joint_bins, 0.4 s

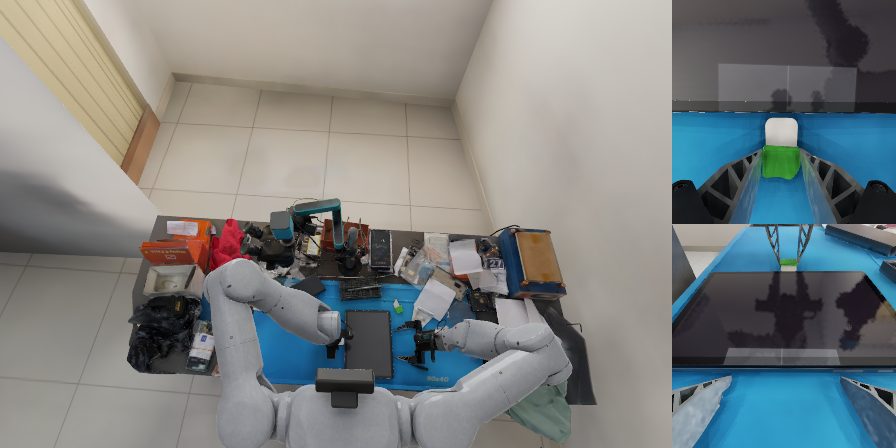R joints 7 -29 -78 -96 46 -42 20, 225 -193 10, 0 82 -57, 100 0 0, 82. L joints -12 -73 50 -121 -93 34 14, 226 29 17, 1 -14 -99, -100 -1 0, 28. Camera 25 17 1273, 47 1 -88, 3 -100 0

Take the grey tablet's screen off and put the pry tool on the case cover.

125 131 133 129 126 131 132 254 132 125 128 130 127 127 130 2
